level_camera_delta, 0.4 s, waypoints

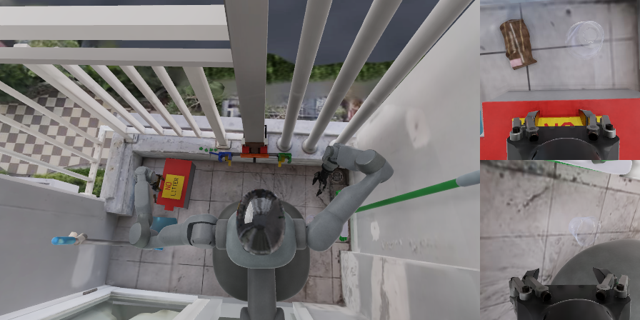R 333 1628 263, -27 81 -52, 11 -51 -85, 84. L -605 1691 315, 1 100 0, 14 0 99, 61. Camera 1834, -6 96 27, 100 7 0

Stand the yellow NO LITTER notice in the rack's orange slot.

R500500500500500500500 L508501497500499500499
